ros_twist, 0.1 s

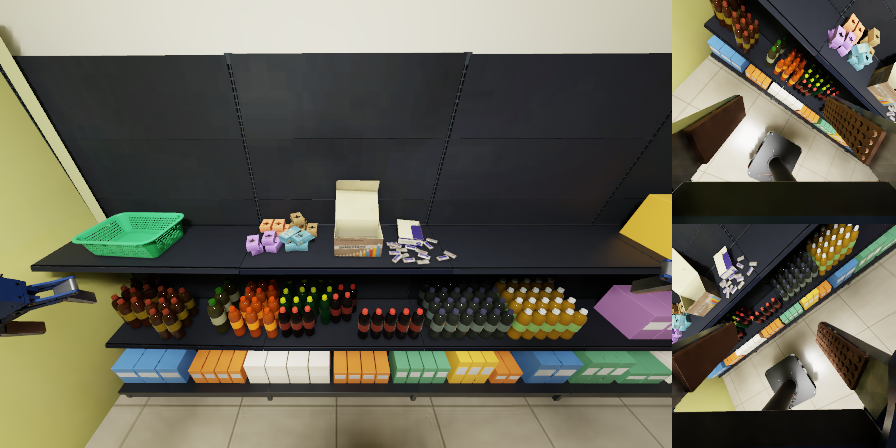R 245 -509 373, 55 -1 -83, -52 -78 -34, 75. L 283 488 309, 56 1 -83, 50 -80 33, 75. Base. Camera 14 -2 668, 85 0 -53, 0 -100 0

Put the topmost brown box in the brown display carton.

right_twist: {linear: {x: 0.000, y: 0.000, z: 0.000}, angular: {x: 0.00, y: 0.00, z: 0.00}}
right_gripper: {position: 0.075}
left_twist: {linear: {x: 0.000, y: 0.000, z: 0.000}, angular: {x: 0.00, y: 0.00, z: 0.00}}
left_gripper: {position: 0.075}
cmd_vel: {linear: {x: 0.050, y: -0.008}, angular: {z: 0.00}}
